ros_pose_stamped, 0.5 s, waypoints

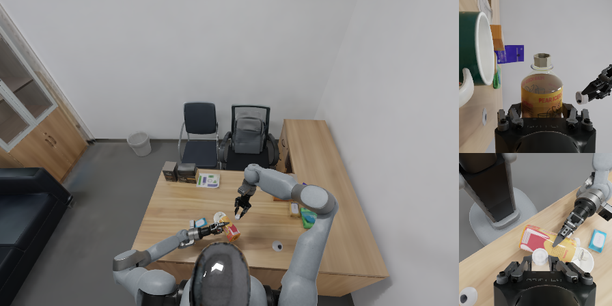R 421 -36 279, -34 25 -91, 59 81 0, 28. L 415 14 170, 26 -95 17, -7 16 99, 68. Camera -94 -28 1346, 68 5 -73, 6 -100 -1
right_pose: {position: {x: 0.4211, y: -0.0362, z: 0.2791}, orientation: {x: -0.302, y: -0.928, z: -0.069, w: 0.205}}
right_gripper: {position: 0.0279}
left_pose: {position: {x: 0.4152, y: 0.0144, z: 0.1702}, orientation: {x: 0.640, y: 0.076, z: 0.110, w: 0.757}}
left_gripper: {position: 0.0676}

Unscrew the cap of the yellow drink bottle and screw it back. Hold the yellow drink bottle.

right_pose: {position: {x: 0.4210, y: -0.0364, z: 0.2789}, orientation: {x: -0.302, y: -0.929, z: -0.068, w: 0.205}}
right_gripper: {position: 0.0005}
left_pose: {position: {x: 0.4148, y: 0.0144, z: 0.1675}, orientation: {x: 0.679, y: -0.001, z: 0.177, w: 0.713}}
left_gripper: {position: 0.0274}
